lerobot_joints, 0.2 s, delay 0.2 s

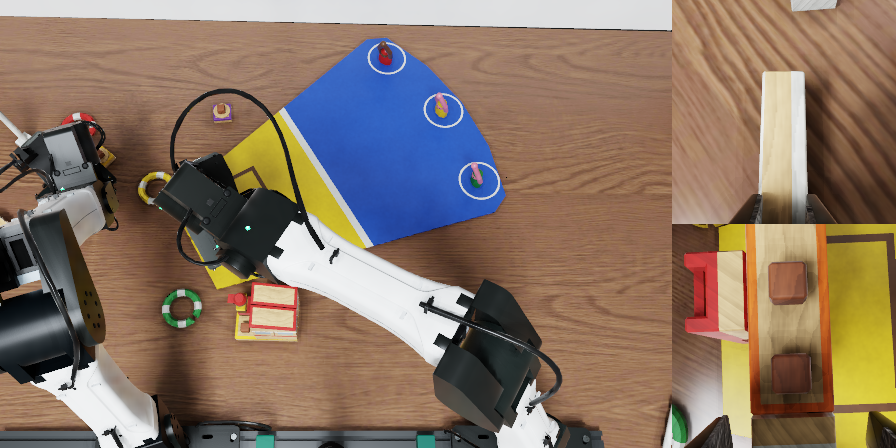R joints 59 120 108 -50 12 25, 298 169 147, 42 25 -87, 51 -86 0, 49. L joints 17 112 57 4 -24 -26, 407 455 33, 42 56 -71, 80 -60 0, 15. Camera 15 40 893, 36 -3 -93, 0 -100 3
{"right_j1.pos": 59.3, "right_j2.pos": 120.4, "right_j3.pos": 107.5, "right_j4.pos": -50.3, "right_j5.pos": 12.2, "right_j6.pos": 24.9, "right_grip.pos": 49, "left_j1.pos": 17.2, "left_j2.pos": 111.5, "left_j3.pos": 56.5, "left_j4.pos": 4.1, "left_j5.pos": -23.6, "left_j6.pos": -26.2, "left_grip.pos": 15}

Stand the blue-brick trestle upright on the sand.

{"right_j1.pos": 59.3, "right_j2.pos": 120.4, "right_j3.pos": 107.5, "right_j4.pos": -50.3, "right_j5.pos": 12.2, "right_j6.pos": 24.9, "right_grip.pos": 49, "left_j1.pos": 19.0, "left_j2.pos": 102.3, "left_j3.pos": 63.8, "left_j4.pos": -14.8, "left_j5.pos": -18.8, "left_j6.pos": -29.5, "left_grip.pos": 0}
